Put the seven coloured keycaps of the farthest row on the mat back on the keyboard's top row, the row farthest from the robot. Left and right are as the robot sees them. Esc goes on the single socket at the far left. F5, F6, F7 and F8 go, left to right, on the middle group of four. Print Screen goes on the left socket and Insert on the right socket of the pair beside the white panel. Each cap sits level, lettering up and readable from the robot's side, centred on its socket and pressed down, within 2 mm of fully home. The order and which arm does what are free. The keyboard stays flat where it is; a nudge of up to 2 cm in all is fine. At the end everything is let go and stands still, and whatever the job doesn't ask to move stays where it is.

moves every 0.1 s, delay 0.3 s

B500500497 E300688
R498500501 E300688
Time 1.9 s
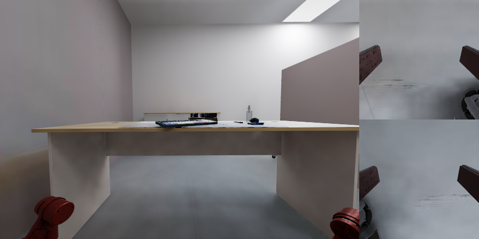C502 R601651324500600500600500500094e631621288 L395648341501600498600499500094e393621299 E496507

R497500501 E347641
E417571
E479517
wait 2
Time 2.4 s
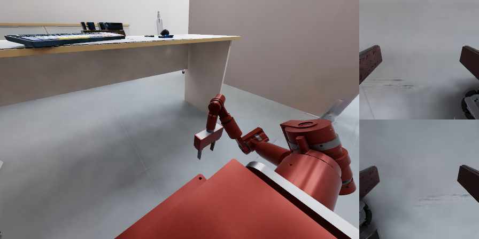C536 R537643364500600500581500559094e582613353 L360640258501600499581499559094e382613222 E464537

R500493500e500493500 L500493500e500493500
R500486500e500486500 L500486500e500486500
R499484501e501482497 L500484500e502482498
R500482500e501480497 L500482500e502480498
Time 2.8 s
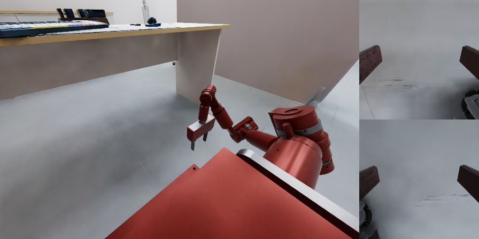C540 R524640363499600500577501564094e570610355 L355637246502600499577499564094e379610212 E460540

R500482500e500481499 L500482500e501481499
R499483501e501481496 L500483500e503481498
R500482500e501480496 L500482500e503479498
R500482500e501481498 L500482500e501481499
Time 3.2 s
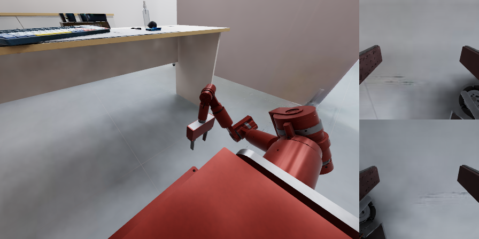C540 R528642363499600500576501565094e574613356 L360639243502600499576499565094e385613210 E460540

R500482499e500482500 L500482500e500482500
R500483500e501482497 L499483500e502481498
R500482500e501480497 L500482500e502480498
R500482500e500481499 L500482500e501481499
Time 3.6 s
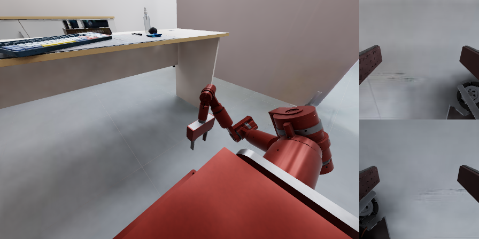C540 R525644365499600500576501565094e571614357 L357641245502600499576500565094e382615212 E460540

R499483500e501481496 L500484500e502481498
R499481500e501479497 L500482500e502479498
R500482500e501481498 L500482500e501481499
R500482500e500482500 L500482500e500482500
